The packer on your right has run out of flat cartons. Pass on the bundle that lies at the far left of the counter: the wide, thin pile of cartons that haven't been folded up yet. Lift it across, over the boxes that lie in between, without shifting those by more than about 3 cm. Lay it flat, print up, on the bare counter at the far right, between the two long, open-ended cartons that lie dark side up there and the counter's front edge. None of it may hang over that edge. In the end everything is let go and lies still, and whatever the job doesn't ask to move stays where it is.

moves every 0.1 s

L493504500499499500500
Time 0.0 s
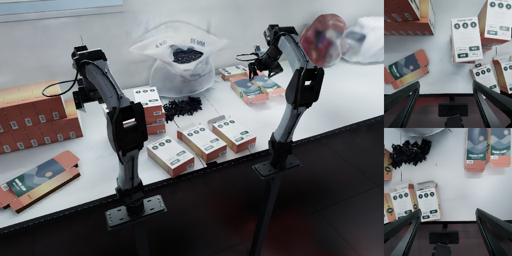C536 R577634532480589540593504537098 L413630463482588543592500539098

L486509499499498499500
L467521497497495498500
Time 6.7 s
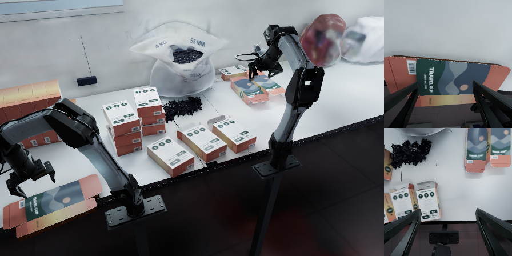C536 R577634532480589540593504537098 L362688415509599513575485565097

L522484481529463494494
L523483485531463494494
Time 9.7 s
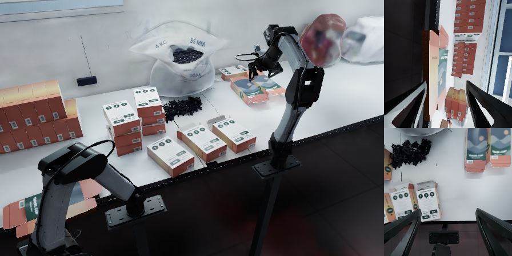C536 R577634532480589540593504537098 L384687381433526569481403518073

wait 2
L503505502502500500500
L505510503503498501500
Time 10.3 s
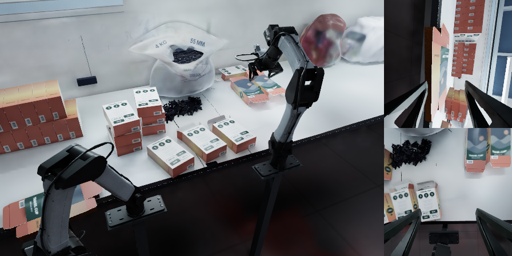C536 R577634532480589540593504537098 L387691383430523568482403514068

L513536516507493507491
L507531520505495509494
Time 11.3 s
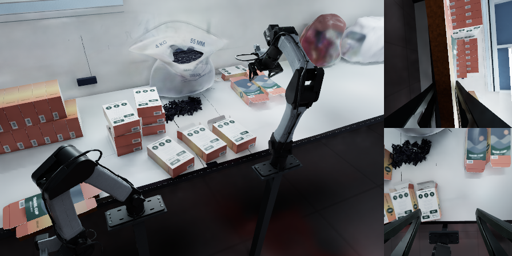C536 R577634532480589540593504537098 L382703396427513567498401517030

L499494507514499490466
L499495506511500492476
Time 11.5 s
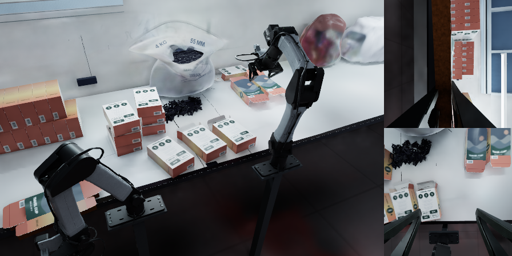C536 R577634532480589540593504537098 L382701396426510567494401509019

L499495505504501495482
L499494504502502495483
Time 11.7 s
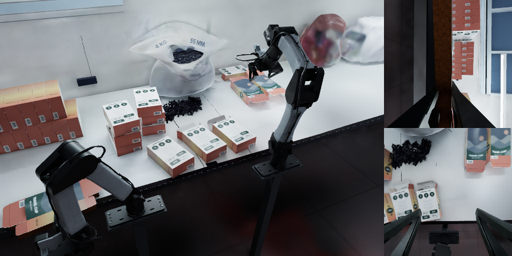C536 R577634532480589540593504537098 L382700397427511567493401508018

L499481503502502496483
L497470501502502498490
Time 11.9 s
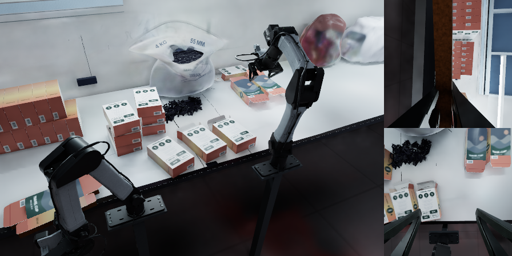C536 R577634532480589540593504537098 L383697397427513568489401507018

R496500502501501502500 L492452502500504500490
R493501504502502505500 L487436503500506502490
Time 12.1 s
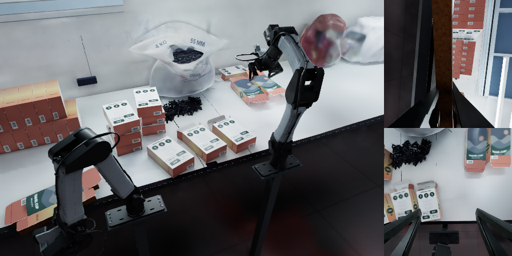C536 R576634533480589541593504536098 L383692399430519569482402508017

R483502508503504512500 L481418512500510506490
R473502508504506518500 L475404518501513511490
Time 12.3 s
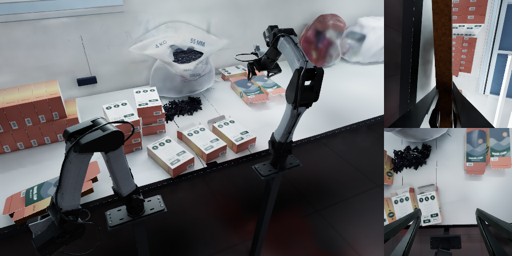C536 R575635536477587544594508534098 L381682401436523573481403514017

R464500506504507524494 L479396529504516510490
R459498503503507528494 L486393538507517509490
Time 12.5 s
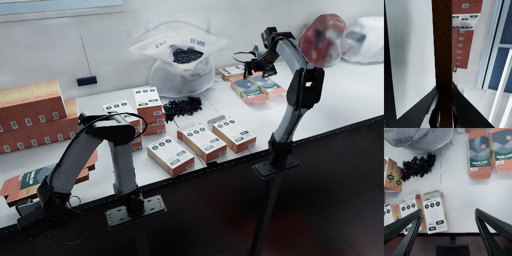C536 R569635538470582549594516531094 L380669407443524579481403516017

R458497500501506530495 L497398545507518510490
R457497497498505532500 L505402550507519509490
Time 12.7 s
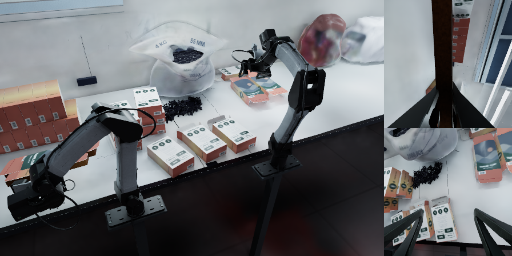C536 R563635540460575553591529529091 L381656415453525584481403518017

R458497493496503532500 L513417560507522509490
R458496490495502532500 L517431567507524510490
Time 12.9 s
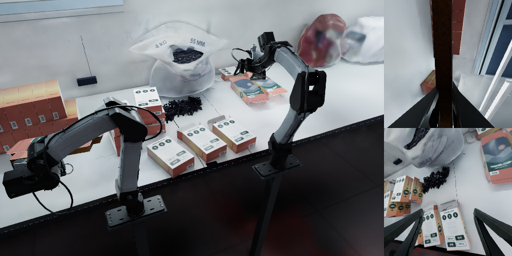C536 R557635541450568554587542527091 L383647425464525590488403523017

R459495485494500532494 L527446576509528506490
R460494482492499532494 L535453580511531500490
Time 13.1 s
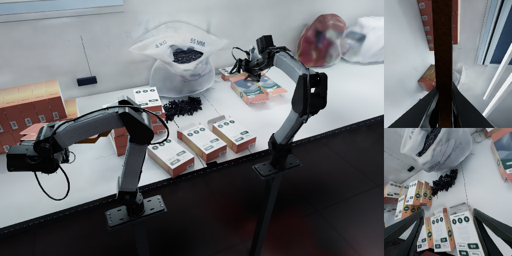C536 R551635540441559555579555526087 L387642437477526594498404526017

R463494478490497531494 L547456579513532495490
R464495476489495530500 L557458575513532492490
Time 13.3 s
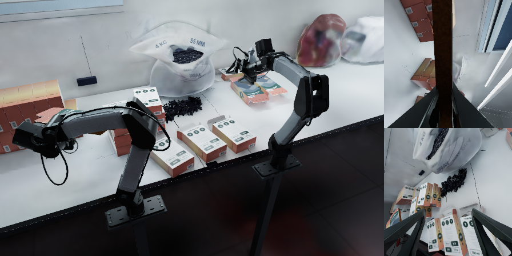C536 R546634539432550553569567526083 L393638451493524597508403525017

R467495472488492528500 L570463567511532487490
R468496469487491527500 L577469561508533483490
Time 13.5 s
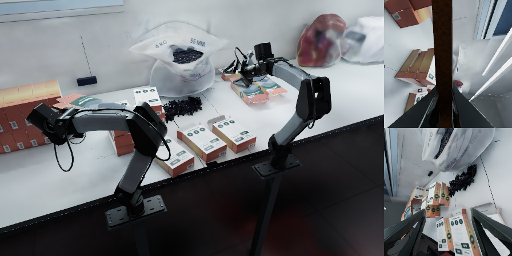C536 R541634536424541550558577525082 L403634463510520597512403519017

R471496466486489526494 L580479555505532484490
R473496463485488525494 L581486550503530486490
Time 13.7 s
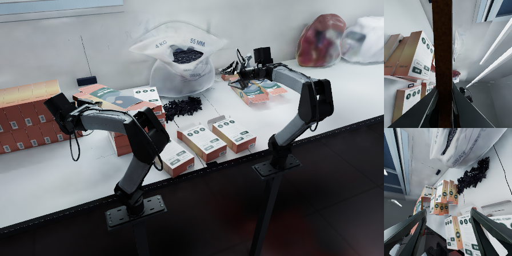C536 R536634532417532545546585524078 L416632473528517595513402513017

R476497460484486523495 L585492542501527485490
R478498457483484522500 L586495536500524486490
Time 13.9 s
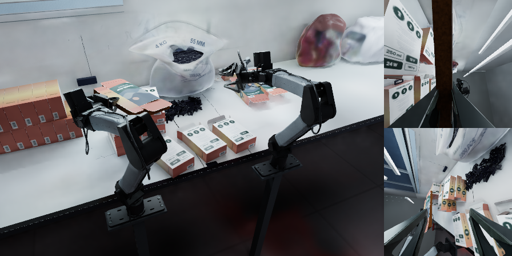C536 R532633527411524538534592522075 L431632481544513589513401509017

R482500455483483519500 L587496526500521487490
R484502452482481518500 L585497519499519488490
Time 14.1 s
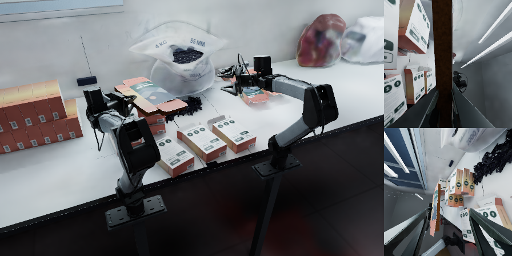C536 R529633522406516530522596519075 L447633485558510581509401506017

R488503450482480516494 L582499511499515490490
R490505449482479514494 L580500506500513492490
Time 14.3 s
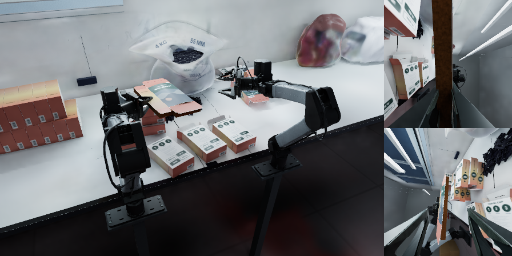C536 R527633515402509520512598514070 L463636486568508573506400506017

R494507450483479511495 L571499500501510494490
R496508452483480508500 L563496496502507495490
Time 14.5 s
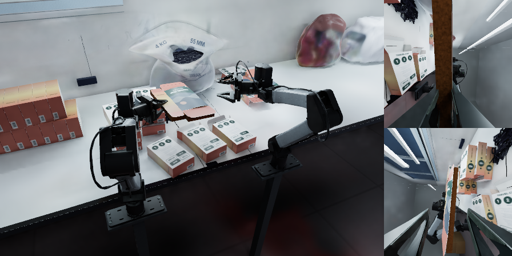C536 R526634508401503511504600508067 L477639485575508565504400507017

R499507461486484505500 L543492497503503496490
R500505470489487503500 L528488499504500496490
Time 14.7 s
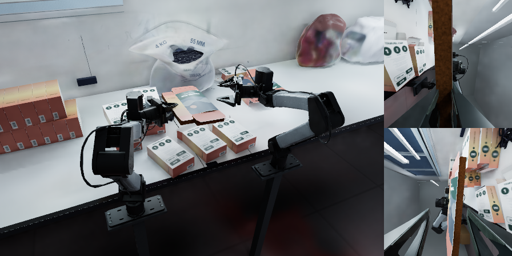C536 R526636503400501503501600502067 L485641482579507560503400508017

R500502481494491502500 L511483503505496497490
R500501487496494501500 L502482506505495497490
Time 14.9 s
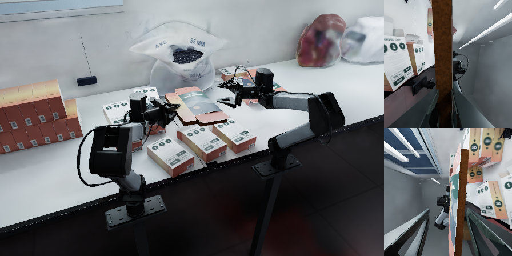C536 R526636501400500500500600498067 L487641482579507561503400508017

R500501490498496500500 L498481506505495498490
R500500492500497500500 L498480505506496498490
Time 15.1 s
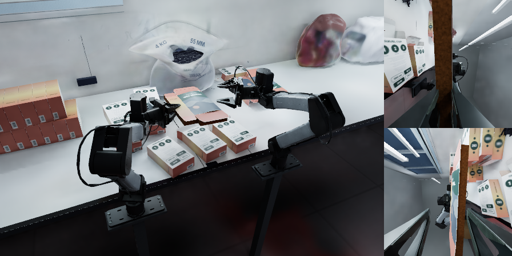C536 R526636501400500499500600497067 L487641483578507562502400509017

R500500493 L499479504506497498490
R499501494 L500480503506498498490
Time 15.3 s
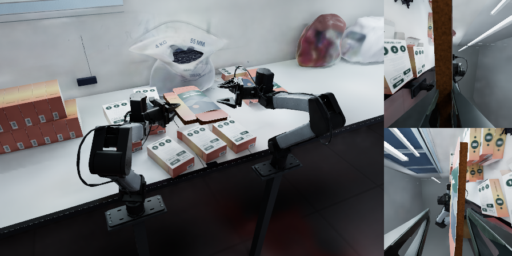C536 R526635500400500498500600497067 L487641483577506563502400508017

R500501495 L500482502505499499490
R500501497 L501484501504499499490
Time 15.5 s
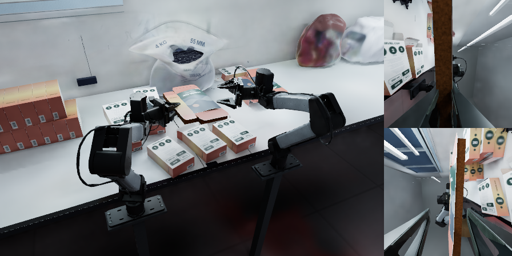C536 R526636499400500497500600497067 L487640483577505564501400507017

L501485501504500500490
L500486501504500500490
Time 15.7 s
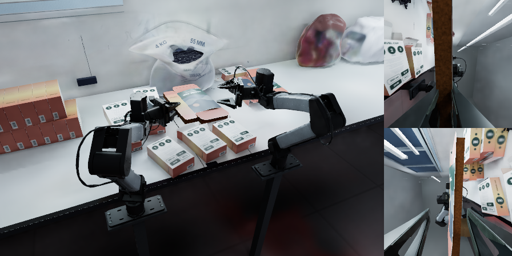C536 R526636499400499497500600497067 L487639483577505564501400506017

L500488502503500500490
L500491501
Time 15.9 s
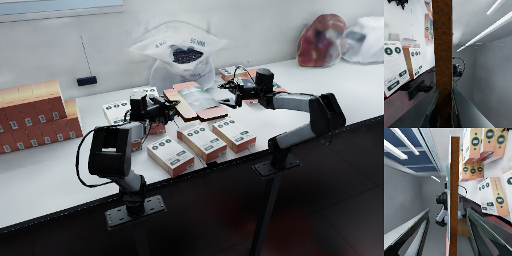C536 R526636499400500497500600497067 L487637484577503564501400505017

L500495501
hold
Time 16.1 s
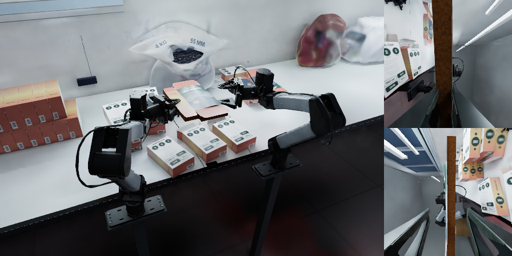C536 R526636499400500497500600497067 L487636484577503564501400504017

hold
hold
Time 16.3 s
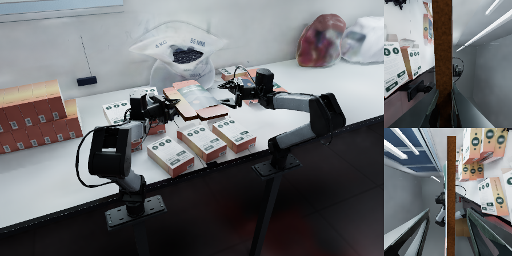C536 R526636499400500497500600498067 L487636484577503564501400504017

hold
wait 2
R489502497500498500495
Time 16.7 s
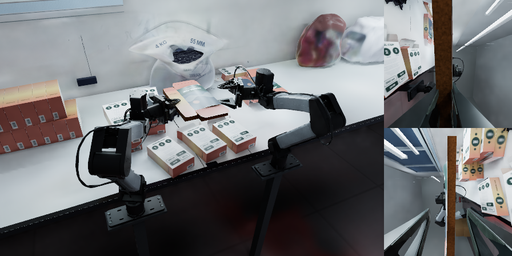C536 R526636498400500496500600498066 L487636484577503564501400504017

R477503493500496500495
R466504492500495500490
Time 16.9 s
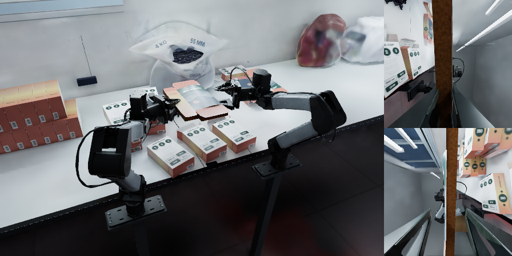C536 R522637495401500490500600498060 L487636484577503564501400504017

R460505496500496500492
R466500501501499501490
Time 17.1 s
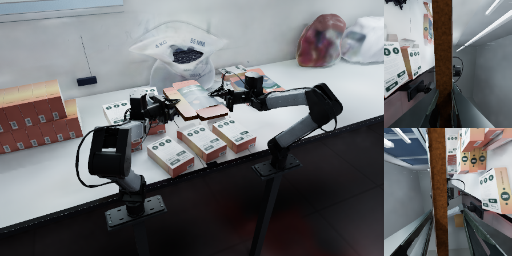C536 R516640493401501485502600495055 L487636484577503564501400504017

R475493504502501502493
R485486507503503503460
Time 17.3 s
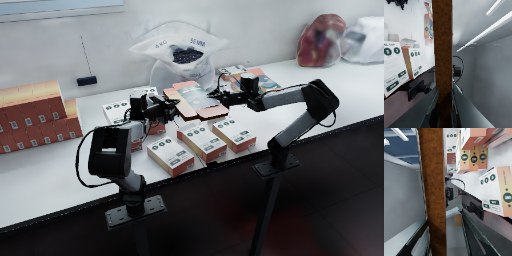C536 R512641492401501484502600496038 L487637484576504564501400505017

R491487508502503503460
R494493507501503501473 L500497499
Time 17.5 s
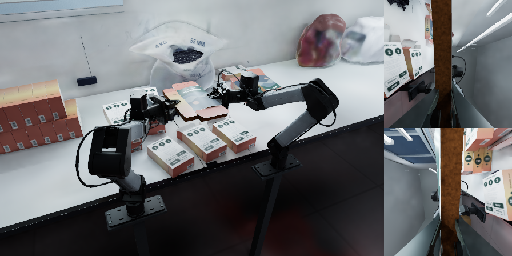C536 R511638493401499484500600498017 L487637484576504565501400505016

R495499506500502500484 L501498499502501500485
R495499506500502500484 L501498499501501500485
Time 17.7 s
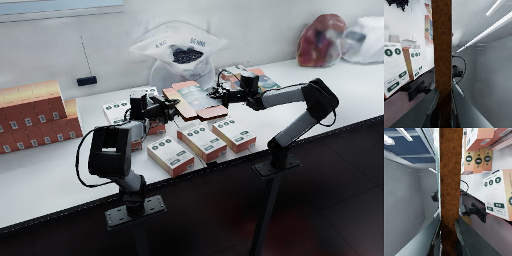C536 R511638493401499484499600498017 L487637484576504565501400504016

R495500506500502500484 L501499499501501499485
R498500506 L500500498500501499540
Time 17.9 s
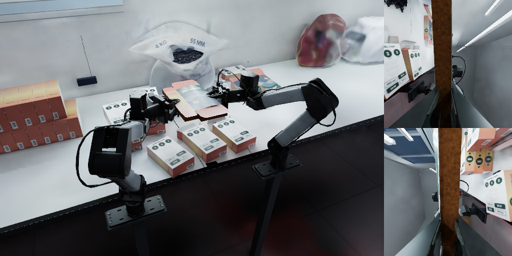C536 R511637493401499484499600498017 L486636484576502565501400502022

R501500506 L501501498499501499540
R515501513 L500505497497501500540
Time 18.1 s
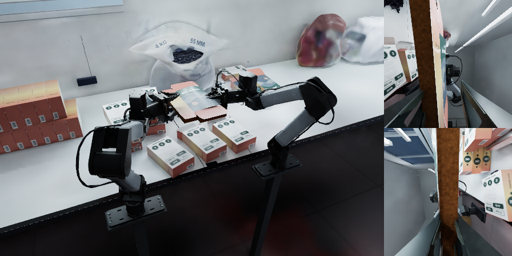C536 R510640494401501484501600496017 L486634484576500565500400501058

R529496520501503501490 L500509496497502501515
R546496536502509501490 L496509494497501501507
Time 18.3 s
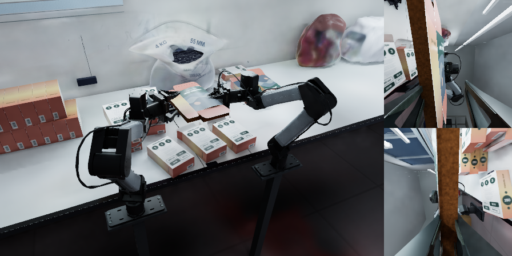C536 R515641497401502485502600494017 L487634483577500563499400502069

R557496546503515501490 L491510494
R564499556504523500490 L487510492
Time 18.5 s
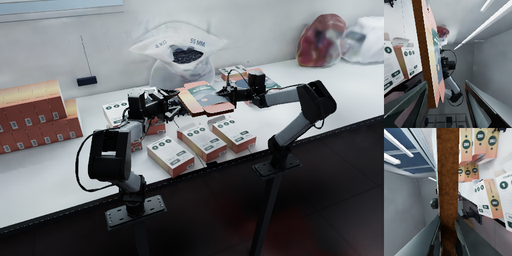C536 R524644509400504500504599490017 L486630481578498562499400498069

R566496558507526500490 L483518493495498502500
R570490550510527500490 L484527496492498501500
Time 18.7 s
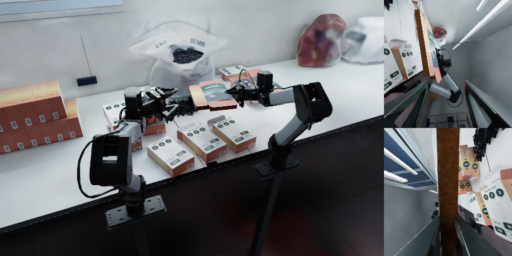C536 R536647521402507519505599487017 L484628479578496563499400495069

R573488545511528499490 L486530496491498501500
R577490538510528497490 L489533499490498501500
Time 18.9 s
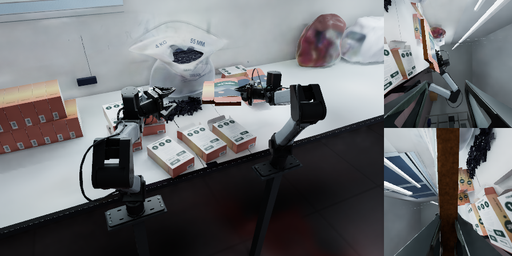C536 R549649530408510538504599485017 L482626478578495562499400492069

R579492533510529496490 L491536500488498501500
R581493530510528494490 L493539504487498500500
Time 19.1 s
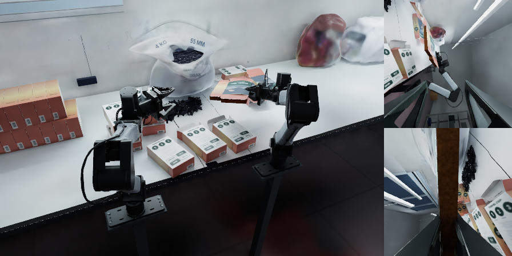C536 R563651537418513556504599484017 L482626477578495562500400493069

R582495529509527493490 L494538505488497500500
R583500526507525492490 L494538506488497500500
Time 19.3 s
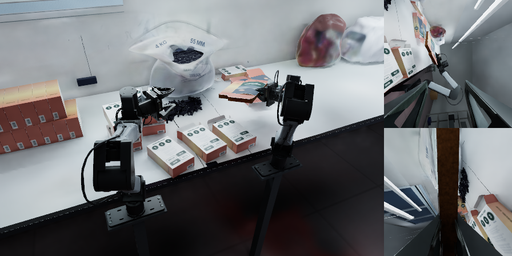C536 R577656542430517569504598480017 L482626476579495561500400493069

R585499526507524490490 L493538507488497500500
R587496520507522488490 L493538507488497500500
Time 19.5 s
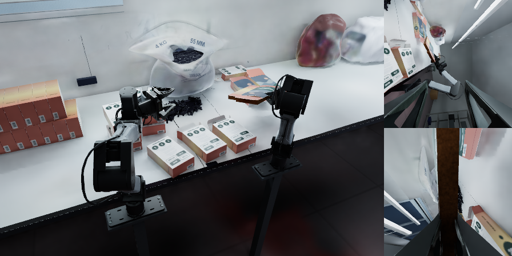C536 R592663546443523579503596474017 L482627476579495561500400493069

R589491516508520487490 L494539507488496500500
R589491506509519486490 L496535506489497500500
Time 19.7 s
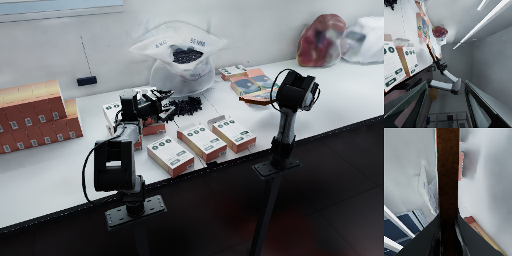C536 R607668547457529586503595470017 L481631477578499562499400498069

R589492500508518486490 L496525505493498501500
R576500494505515487490 L497512504497498501500
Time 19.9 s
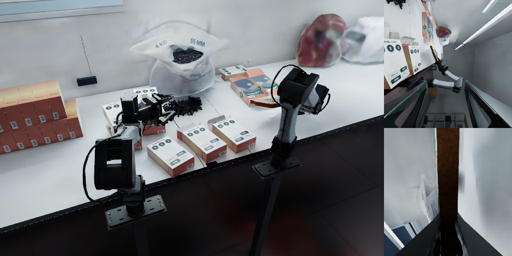C536 R622673546471534590503594466017 L481635477578501562499400503069

R566506494504511488490 L498506502
R543512497504505489490 L499503501
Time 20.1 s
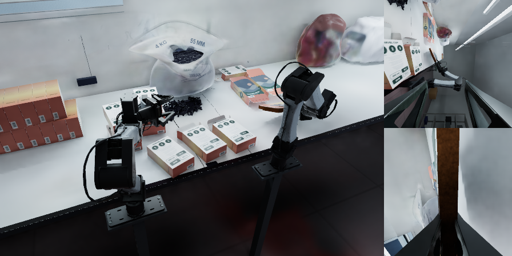C536 R632681544481540590503591460017 L481635478578502563500400503069

R527516502504500489490 L499502501
R513509506506496490490
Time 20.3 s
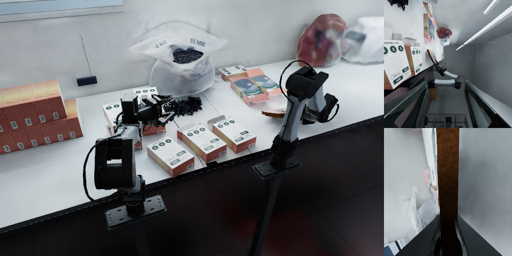C536 R635686544483542589510591459017 L481636478578502563500400503069

R506509504504496494490
R503507502501498498514
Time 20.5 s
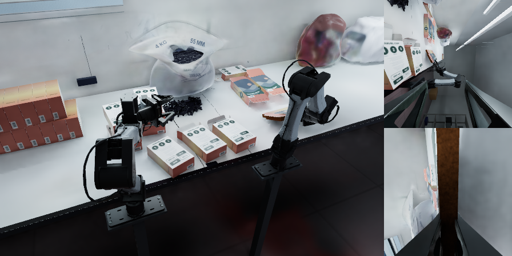C536 R636688545483541590516591462019 L481636478577502563500400503069

R503506500498501500514
R503505500495502501536
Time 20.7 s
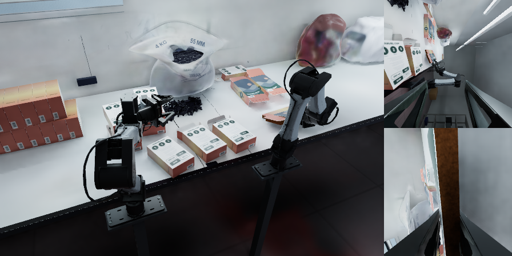C536 R636692544484545588515589457037 L481636478577502563500400503069

R502497503496501499527
R504495501495499495531
